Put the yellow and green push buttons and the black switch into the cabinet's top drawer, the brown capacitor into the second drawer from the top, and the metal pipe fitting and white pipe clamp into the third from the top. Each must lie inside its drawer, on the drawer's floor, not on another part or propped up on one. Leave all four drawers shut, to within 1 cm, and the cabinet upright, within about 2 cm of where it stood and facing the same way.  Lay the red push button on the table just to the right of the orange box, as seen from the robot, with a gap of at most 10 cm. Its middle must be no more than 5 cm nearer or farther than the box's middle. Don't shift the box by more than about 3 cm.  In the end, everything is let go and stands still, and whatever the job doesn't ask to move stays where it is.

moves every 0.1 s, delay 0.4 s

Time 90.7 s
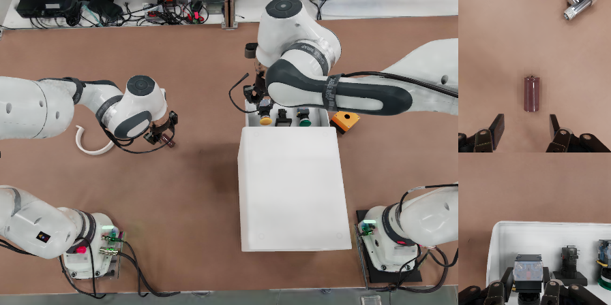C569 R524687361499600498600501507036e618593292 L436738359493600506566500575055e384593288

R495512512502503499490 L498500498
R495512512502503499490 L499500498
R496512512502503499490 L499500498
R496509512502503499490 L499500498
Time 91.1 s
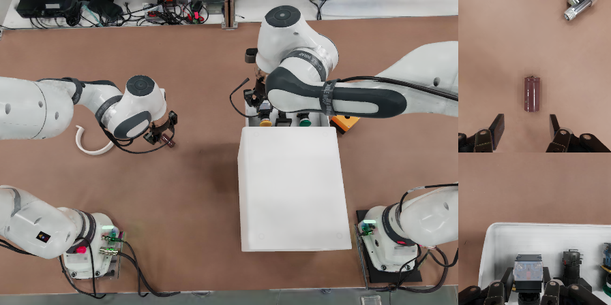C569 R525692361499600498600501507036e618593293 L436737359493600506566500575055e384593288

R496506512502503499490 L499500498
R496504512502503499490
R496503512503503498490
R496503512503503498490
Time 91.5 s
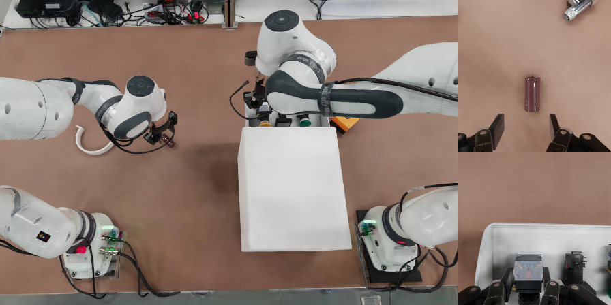C569 R525696361499600498600501507036e617594294 L436737359492599506566500575055e384593288

R496503512502503499490
R495503512502503499490
R495503512502503499490
R495503512502503499490
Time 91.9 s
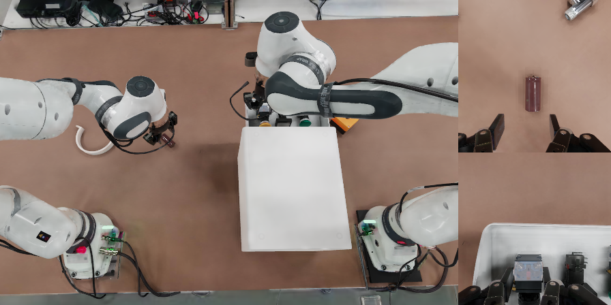C569 R525696361499600498600501507036e617594294 L436737359492599506566500575055e383593288

R496503512502503499490
R496503512502503499490
R495502510501503499490
R496501510
R496500509
R496500510
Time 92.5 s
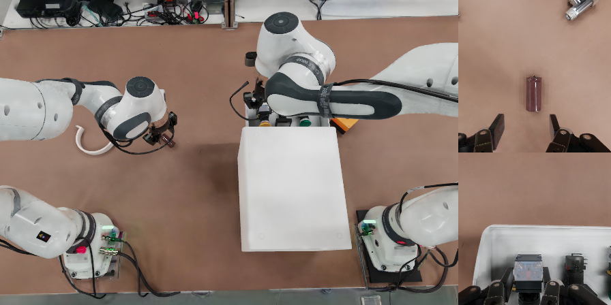C569 R525696362499600499600501506036e617594294 L435737358492599507566500575055e383593287

R496500510
R496500510
R496500510
R496500510
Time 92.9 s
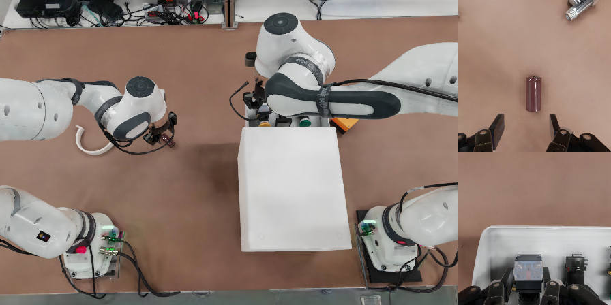C569 R525697362499600499600501505036e617594295 L435737358492599507566500575055e383593287

R495500508
R496500506
R497500503
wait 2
R501498499
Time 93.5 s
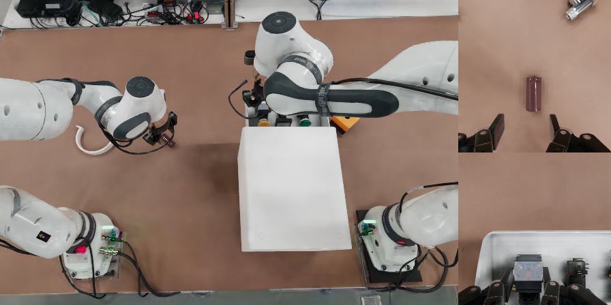C569 R524697364500600500600500504036e616594296 L435737358492599507566500575055e383593287

R501498499
R501499499500500499514 L498515504500501500500
R502499499500500499514 L497530507
R502499499500500499514 L496542509500502500500
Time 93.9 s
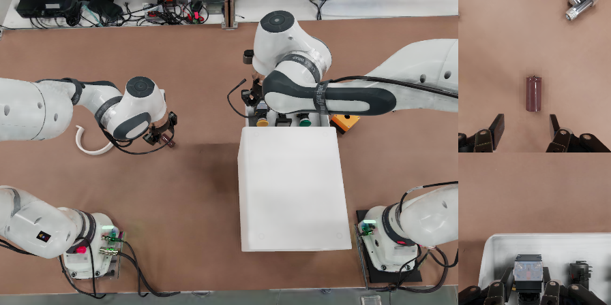C569 R523697365500600500600500504036e616595297 L435737358492599507566500575055e383593287

R502489500500500499510 L496553510
R503480500 L497559511498502500500
R504472500499500499500 L497559512497502500500
R512475510492500499500 L499544512497501500500
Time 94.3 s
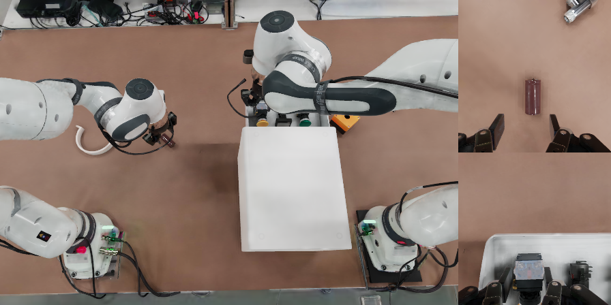C569 R523697365500600500600500504045e616595297 L434739359492599509567499574055e384593289

R521480518486500499500 L502528511
R526489527481499500500 L504515511
R525499534477499502500 L504507509
R522506536474499503500 L502504508
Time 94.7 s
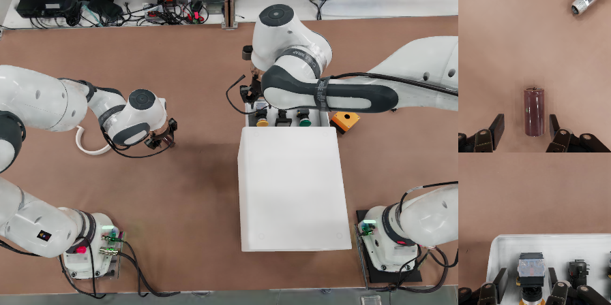C569 R523693366500600500600500503050e616595298 L432753360493599509569499572055e388597300

R518509536473499504500 L501505507
R514511533472498504500 L501505506
R511511530472498505500 L501505506
R505516520471498505500 L501505506
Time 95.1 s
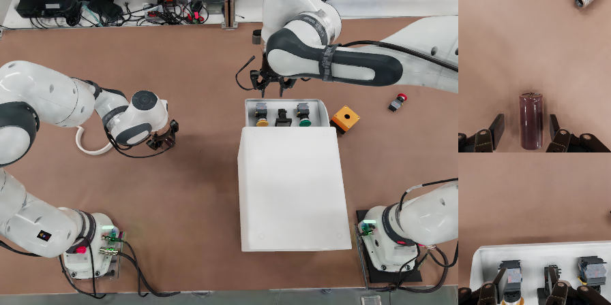C569 R532688374504599486600496502050e616597304 L433757362493599507569499572055e390600305

R500520512471499505500 L501505505
R494523504473499505500 L500506505
R490524499474499506500 L500506503
R489519491477499506500 L500506502
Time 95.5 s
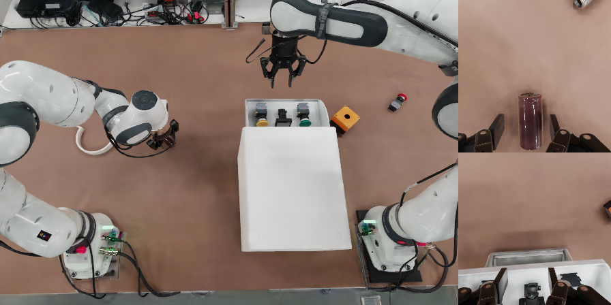C569 R540693384506592462600495502050e613607322 L433757362493599508569499572055e390600305

R490512485479499506500 L500505501
R491503480484499506500 L500505501
R491494476487499506500 L500505501
R492489470491499505500 L500505501
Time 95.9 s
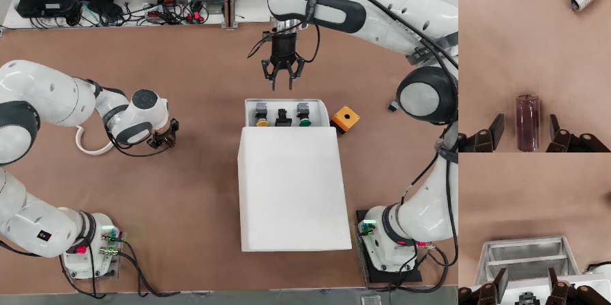C569 R542702386506580440600495503050e609621337 L433757363494599508569499573055e390600306

R493486465492499505500 L500505501
R495487456494499504500 L500505501
R499488448496500504500 L500504501
R501488444498500504500 L500503501
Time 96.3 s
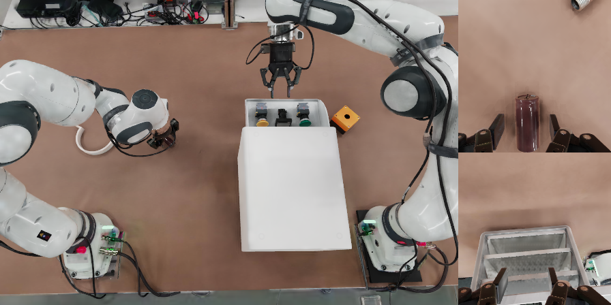C569 R541708382505570429600496503050e607630343 L433757363494599508569499573055e390600306

R503487439498500504500
R505486436498500504500
R505485438498501504500
R506485449498501504500
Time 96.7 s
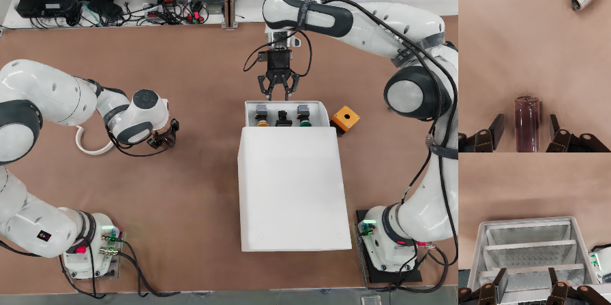C569 R539708374506567426600496504050e608626341 L433758363493599507569499573055e390601307

R506485455496502504500
R506485461495502504500
R505486469495502505500
R504487472494501505500
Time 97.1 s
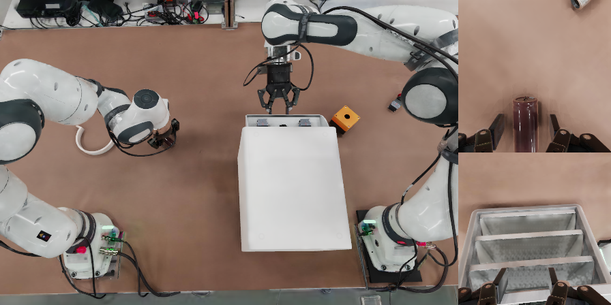C569 R539709361507567426600496505050e610617334 L433758363493599507569500573055e391601307

R503487473494501505500
R503487477495501505500
R503487478496501505500
R503487478497501505500
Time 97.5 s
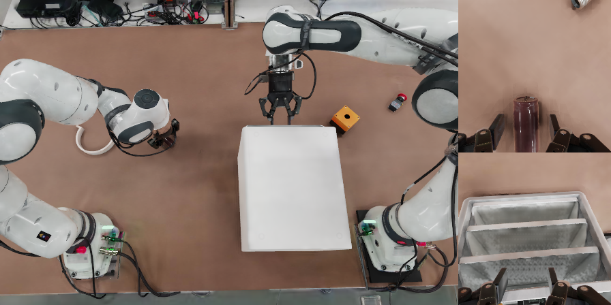C569 R540708353507565424600496505050e611613330 L433759363493599507569500572055e391601307

R502487477498501504500
R502487477498501504500
R502487477498501504500
R502487477498502505500
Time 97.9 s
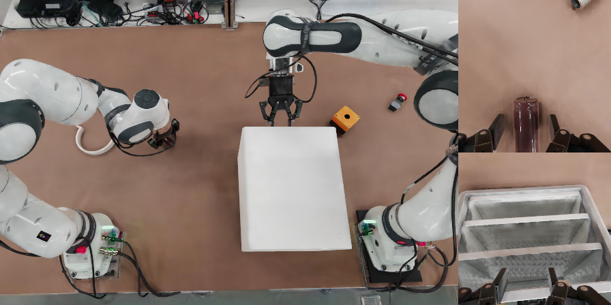C569 R540708350506563423600496505050e611612329 L433759363492599507569500572055e391601307

R502487480498502505500
R502486483498502505500
R502486485498501504500
R502486486498501504500
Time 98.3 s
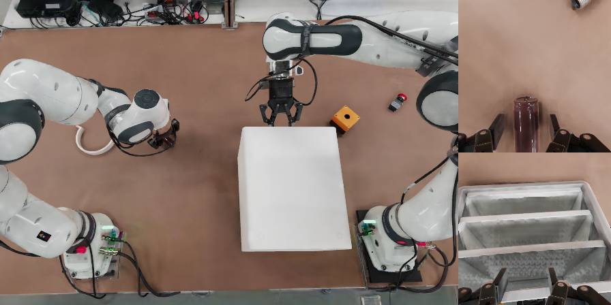C569 R541708347507563422600496505050e611611328 L433759363492599507569500572055e391601307

R502486486498501504500
R502486486498501504500
R502486487498501504500
R502486487498501504500
